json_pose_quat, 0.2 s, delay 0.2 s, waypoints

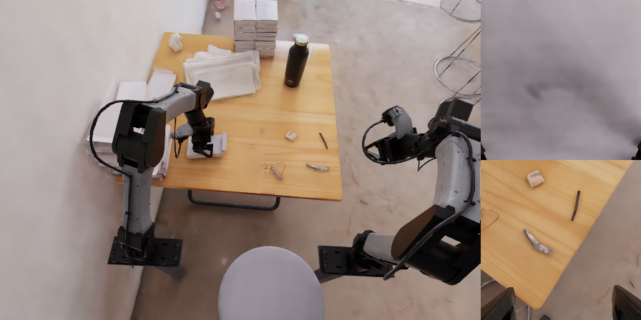R 281 -340 210, 47 39 -79, 52 -85 -12, 67. L 371 156 28, -11 -21 -97, 99 6 -12, 87. Camera -143 26 867, 48 2 -88, 4 -100 0
{"right": {"position": [0.281, -0.340, 0.210], "rotation": [0.139, -0.915, -0.239, -0.292], "gripper": 0.067}, "left": {"position": [0.371, 0.156, 0.028], "rotation": [0.034, 0.678, 0.726, -0.114], "gripper": 0.087}}

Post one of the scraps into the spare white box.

{"right": {"position": [0.290, -0.330, 0.160], "rotation": [0.222, -0.820, -0.408, -0.334], "gripper": 0.052}, "left": {"position": [0.367, 0.130, 0.073], "rotation": [0.127, 0.751, 0.609, -0.219], "gripper": 0.084}}
